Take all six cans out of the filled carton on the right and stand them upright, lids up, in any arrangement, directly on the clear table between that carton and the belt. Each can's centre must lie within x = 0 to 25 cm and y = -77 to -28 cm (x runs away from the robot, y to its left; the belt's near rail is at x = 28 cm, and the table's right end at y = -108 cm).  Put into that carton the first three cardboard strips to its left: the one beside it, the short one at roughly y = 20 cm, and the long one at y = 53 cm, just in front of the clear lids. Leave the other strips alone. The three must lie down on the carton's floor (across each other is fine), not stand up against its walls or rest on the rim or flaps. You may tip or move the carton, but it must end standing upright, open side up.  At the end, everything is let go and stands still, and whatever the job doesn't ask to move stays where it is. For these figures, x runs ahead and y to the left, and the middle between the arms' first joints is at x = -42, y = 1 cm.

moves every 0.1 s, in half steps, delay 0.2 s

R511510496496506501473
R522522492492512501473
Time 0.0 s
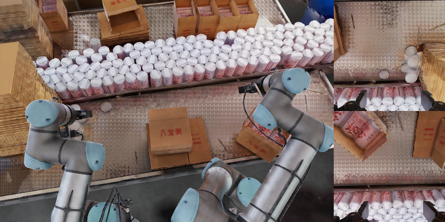C561 R588710391492587548401499486087 L409714361493590543401499486088

R546546482484528501473
R568566474477540502490
R594592464469556505482
R616612456460568505500
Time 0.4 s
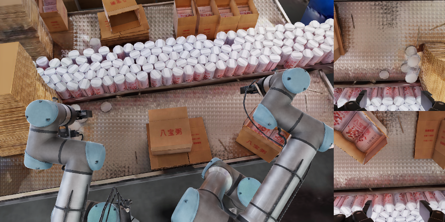C561 R592714390495589545400498493063 L409714361493590543401499486088

R629626448456578506500
R638636443452584506500
R634632445452582506500
R630628446455578504500
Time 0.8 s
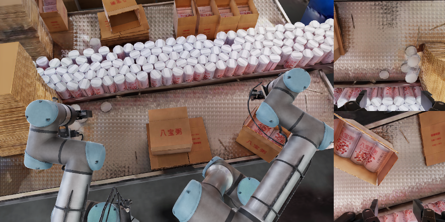C561 R606727385504595530402497522060 L409714361493590543401499486088

R612612453461568503500
R599598459465560504500
R577576467473548503500
R560558474479536502500
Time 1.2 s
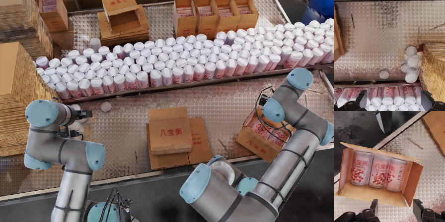C561 R620742379508599510414502551060 L409714361493590543401499486088

R538538482486524501500
R524522490492514501500
R513512494496508499500
R507506497
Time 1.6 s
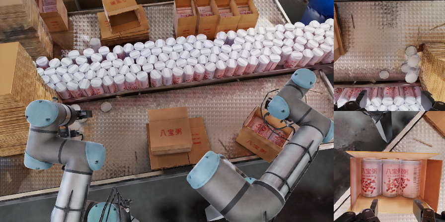C561 R627748376508600500422506563060 L409714361493590543401499486088

R504502499
hold
hold
hold
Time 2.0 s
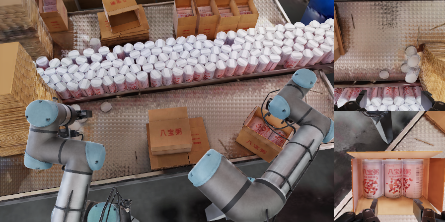C561 R628749376508600500423506564060 L409714361493590543401499486088

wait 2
R493514493
R488528486
R477558467
R468582454
R453598435
R443608421
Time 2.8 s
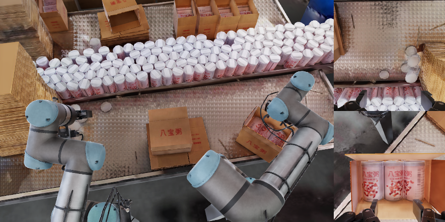C561 R626754373508600499424506564060 L409714361493590543401499486088

R429588408
R420566400
R427558410
R437558422
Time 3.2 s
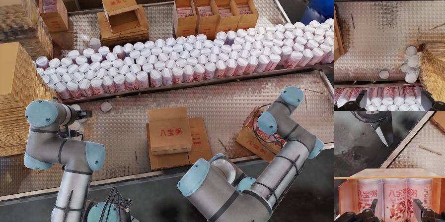C561 R619765363508600499424507564060 L409714361493590543401499486088

R452568439
R464578453
R482544476
R498508500
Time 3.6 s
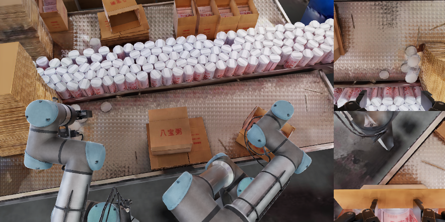C561 R612772354508600499424507564060 L409714361493590543401499486088

R514468523
R527440541
R547442565497500504500
R564454587495500507500
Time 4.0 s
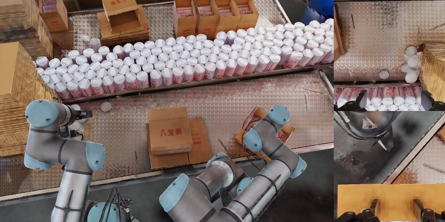C561 R612773354508600499424507564060 L409714361493590543401499486088

R571472594492500509500
R572486596492500509500
R562496582493500507500
R551500568493500505500
